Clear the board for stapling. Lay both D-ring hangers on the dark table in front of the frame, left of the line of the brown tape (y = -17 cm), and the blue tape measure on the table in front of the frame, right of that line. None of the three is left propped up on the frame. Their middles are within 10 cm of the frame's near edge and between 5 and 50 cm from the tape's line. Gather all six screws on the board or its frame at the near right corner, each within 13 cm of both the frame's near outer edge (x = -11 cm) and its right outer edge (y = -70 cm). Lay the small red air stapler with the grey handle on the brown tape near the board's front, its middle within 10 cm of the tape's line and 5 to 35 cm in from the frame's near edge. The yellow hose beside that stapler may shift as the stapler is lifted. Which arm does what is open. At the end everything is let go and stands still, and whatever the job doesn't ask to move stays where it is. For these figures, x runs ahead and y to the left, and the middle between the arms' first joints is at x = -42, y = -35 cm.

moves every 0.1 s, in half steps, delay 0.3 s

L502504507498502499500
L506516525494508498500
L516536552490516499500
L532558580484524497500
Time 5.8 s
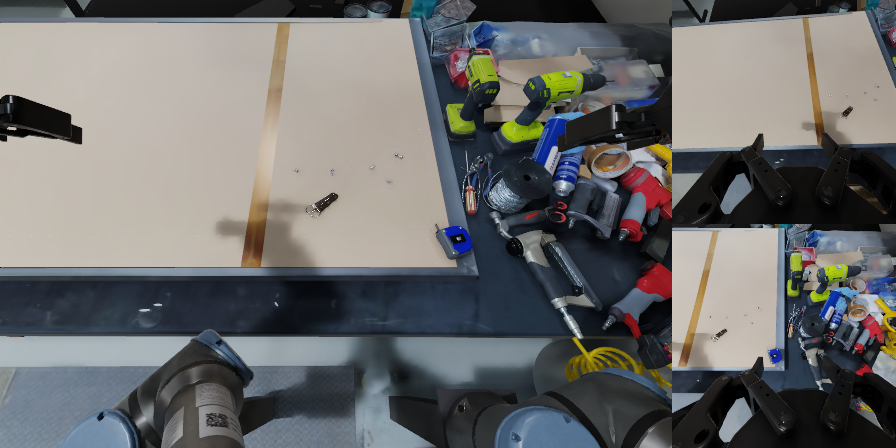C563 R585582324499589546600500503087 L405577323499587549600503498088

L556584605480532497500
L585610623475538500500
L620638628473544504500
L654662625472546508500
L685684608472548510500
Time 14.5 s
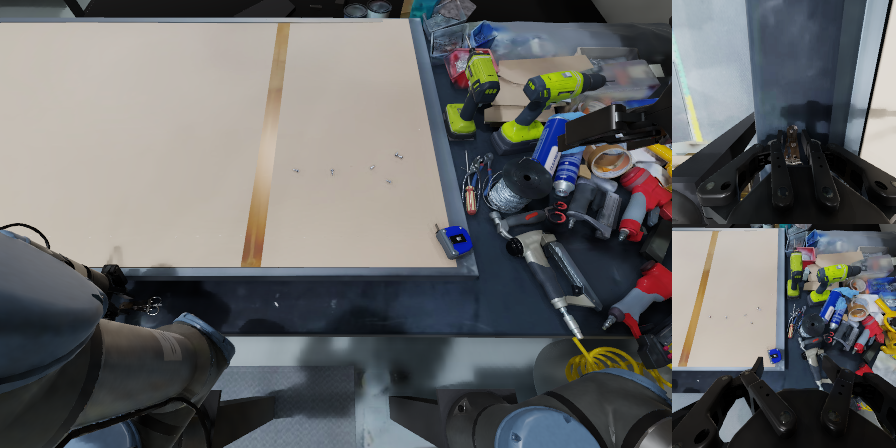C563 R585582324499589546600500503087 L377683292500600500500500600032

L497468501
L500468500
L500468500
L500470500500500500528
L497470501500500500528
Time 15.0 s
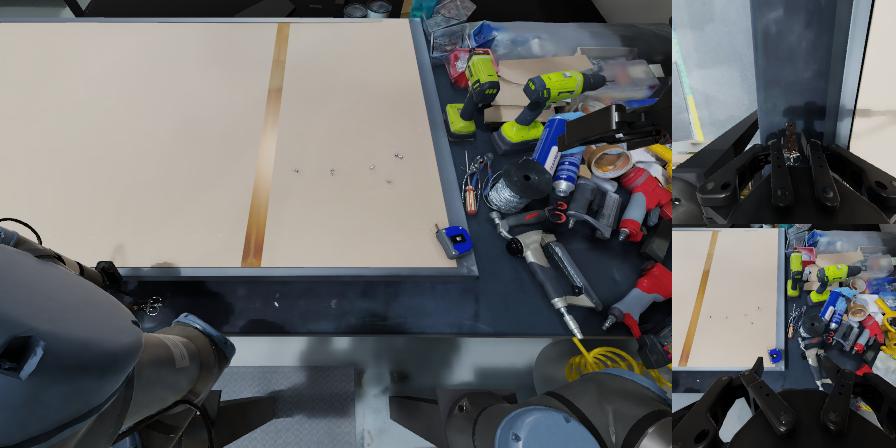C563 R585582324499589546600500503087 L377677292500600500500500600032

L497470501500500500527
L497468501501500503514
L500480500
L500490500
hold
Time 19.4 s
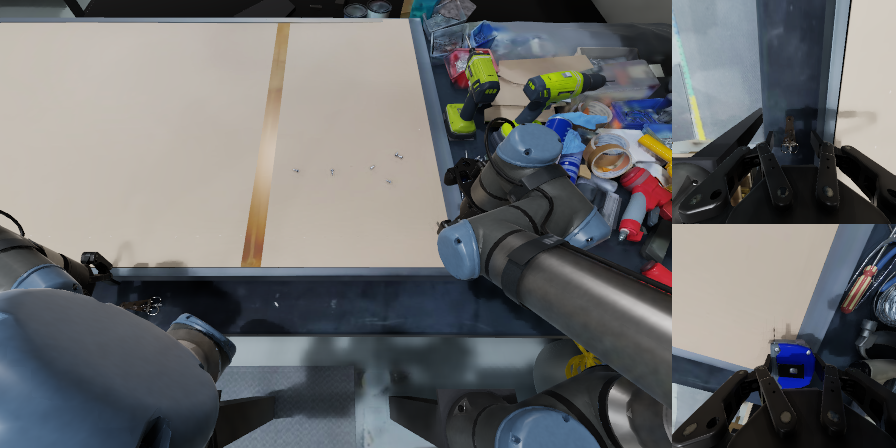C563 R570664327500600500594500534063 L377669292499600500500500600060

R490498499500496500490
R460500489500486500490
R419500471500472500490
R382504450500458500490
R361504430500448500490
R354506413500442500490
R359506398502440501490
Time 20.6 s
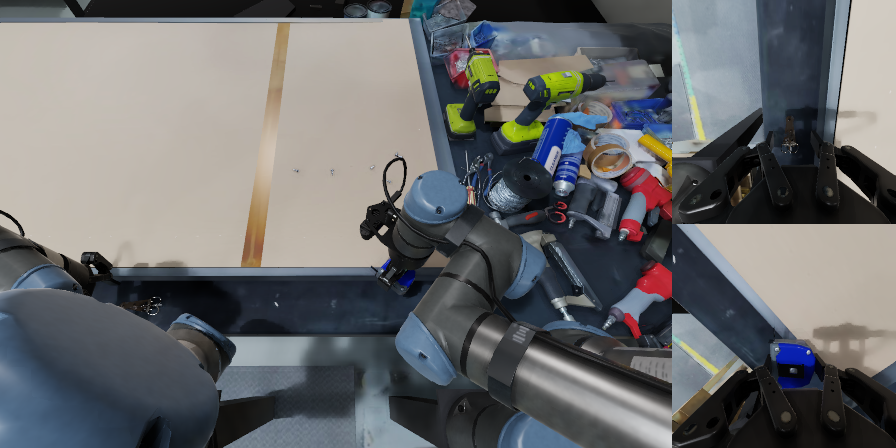C563 R527666301500600500558500581063 L377669292499600500500500600060

R487502477500490500490
R498502493
hold
hold
hold
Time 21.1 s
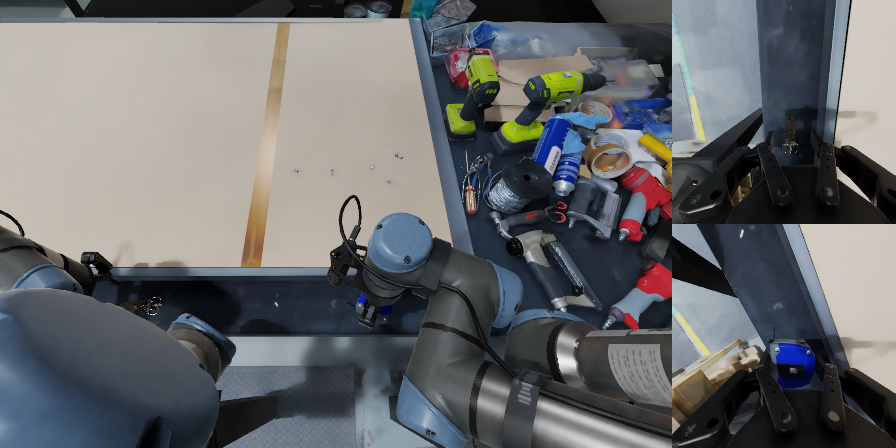C563 R519667290500600500542500591063 L377669292499600500500500600060

hold
R500516500
R499548502
R500578500
R503572499
R503540499
R502510501
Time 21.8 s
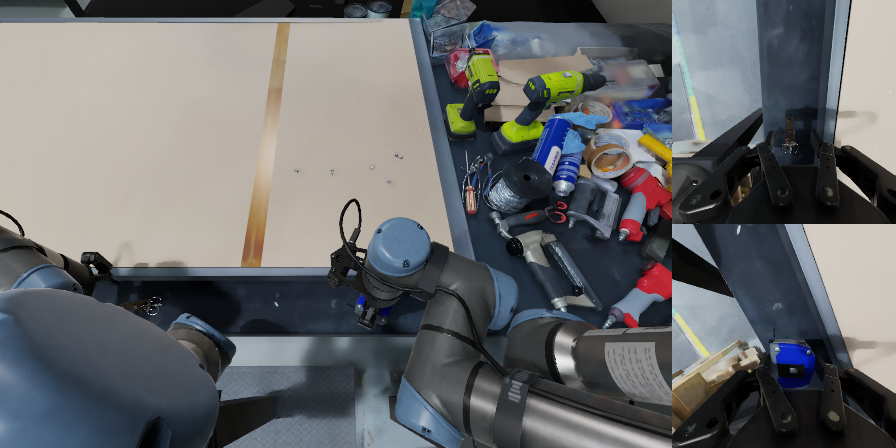C563 R519674290500600500542500591063 L377669292499600500500500600060

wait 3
R500504500
R500508500
R500508500500500500514
R500504500500500500514
R500498500500500500514
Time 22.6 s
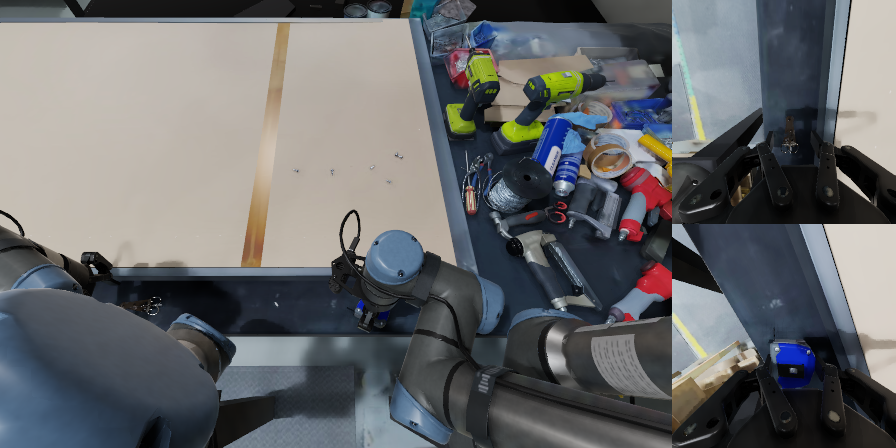C563 R519680290500600500542500591063 L377669292499600500500500600060

R500496500500500500508
R500486500
R500476500
R497468501
R497468501
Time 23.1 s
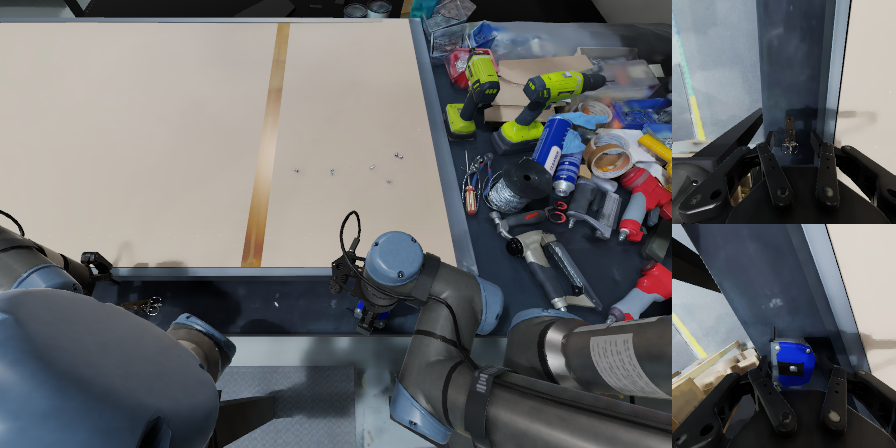C563 R519680290500600500542500591077 L377669292499600500500500600060

R497468501
R500468500
R500468500500500500460
R498468499500500500460
R497468501500500500460
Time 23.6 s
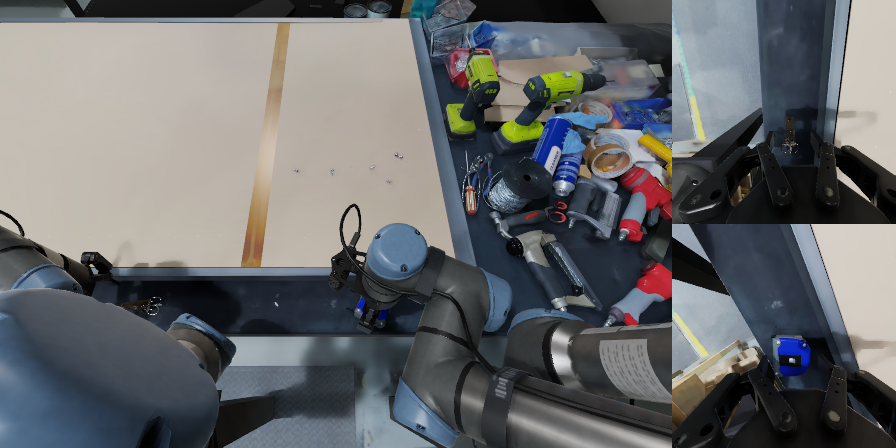C563 R519673290500600500542500591077 L377669292499600500500500600060

R497468501502500501460
R499480502502500501476
R500490500500500500484
hold
hold
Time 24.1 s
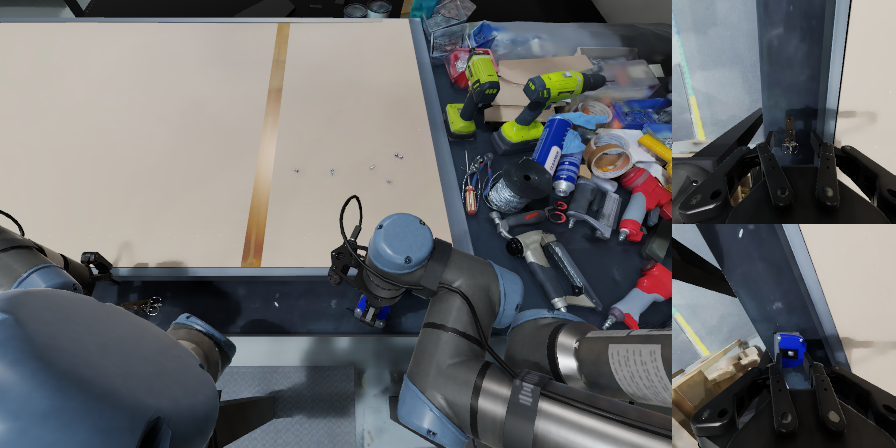C563 R519667290500600500542500591030 L377669292499600500500500600060

hold
hold
R494496504
R479488518
R455476540500502500500
R432466564
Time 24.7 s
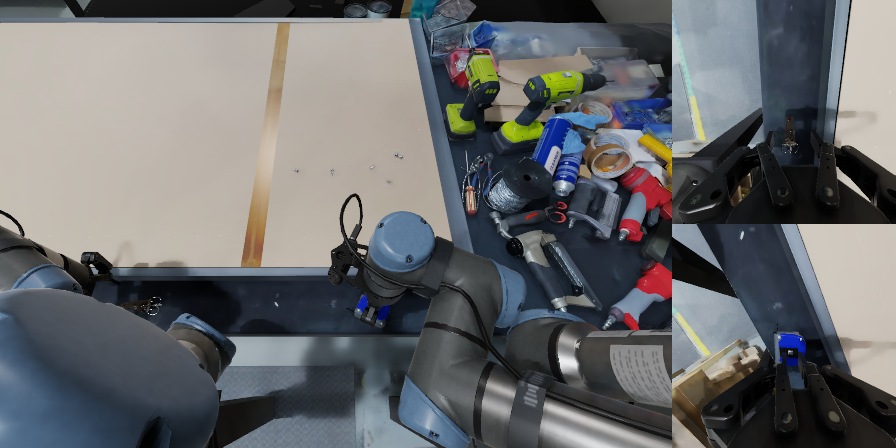C563 R519666290500600500542500591020 L377669292499600500500500600060

R417462586500506500500
R405462609500506500500
R396466630500508500500
R394474648500506500500
R398488662500508500500
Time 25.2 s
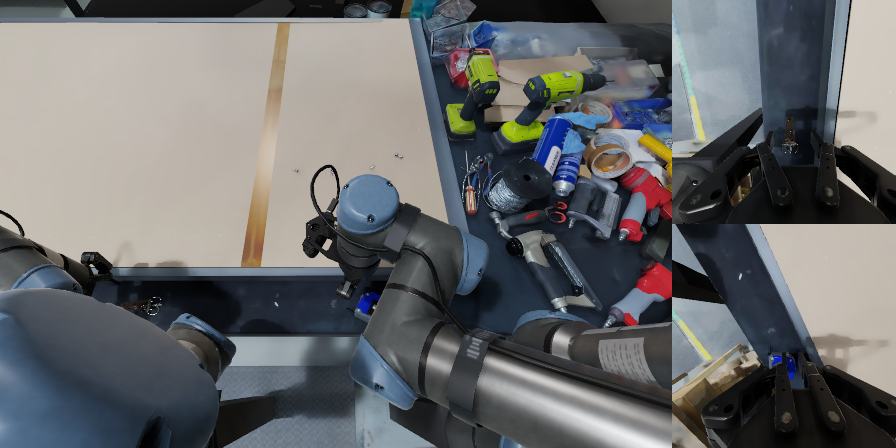C563 R506660302500600500544500590020 L377669292499600500500500600060

R407502671500508500500
R418516677500508500500
R433528676500508500500
R448538670500508500500
R463544656500506500500
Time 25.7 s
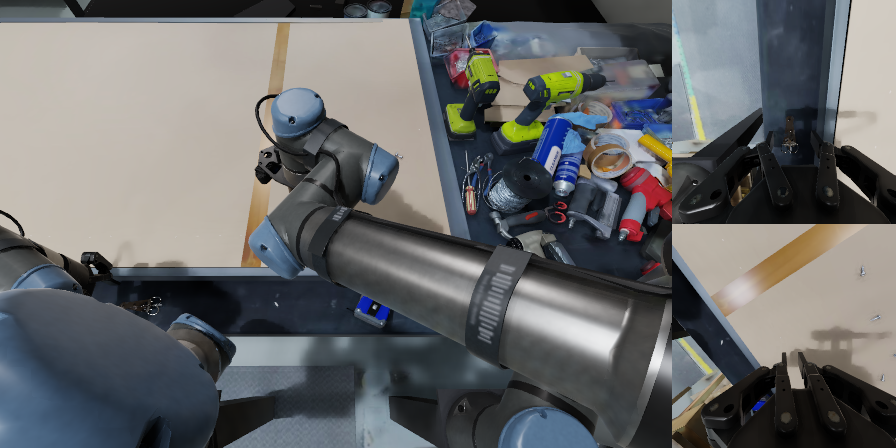C563 R483656338500600500550500587020 L377669292499600500500500600060

R475548637498506499500
R486544613
R493538584
R497524552500502500500
R501512522
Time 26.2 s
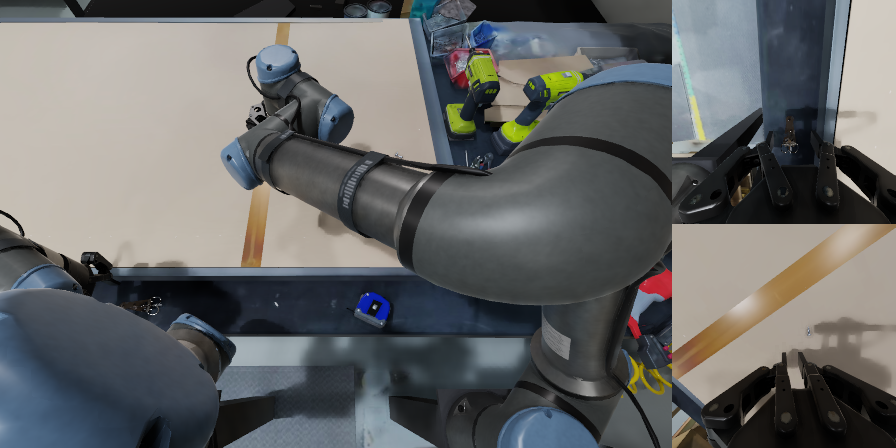C563 R473665376500600500555500584020 L377669292499600500500500600060

R501504504
hold
hold
hold
R495506503
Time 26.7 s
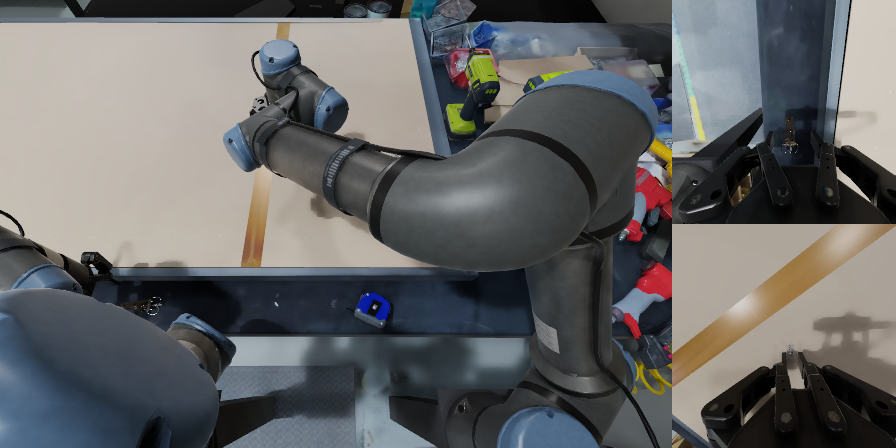C563 R472668382500600500555500583020 L377669292499600500500500600060

R491510503
R491508503
R493508502
R493508502
R493510502
R493506502
R496508501
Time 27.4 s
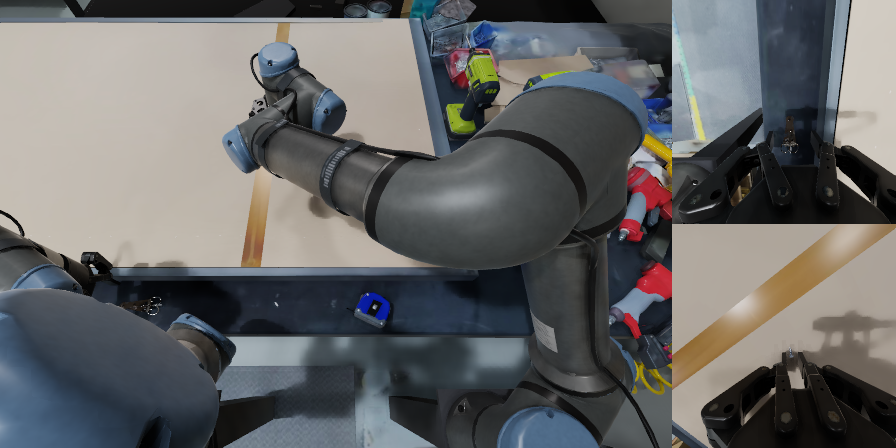C563 R471671383500600499556501583020 L377669292499600500500500600060

R496508501
R498508499
R498506499
hold
R498502499500500500480
